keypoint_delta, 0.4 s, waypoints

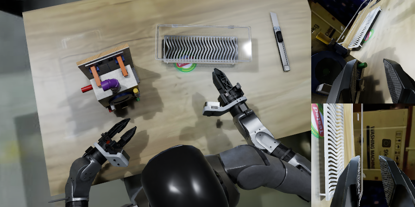R 168 823 225, -46 13 88, 0 -99 15, 21. L -68 842 79, 69 15 70, 43 70 -57, 31. Camera 931, 0 99 17, 100 0 0

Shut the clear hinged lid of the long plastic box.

R502497489497505497498496499 L500500500502503497498497502
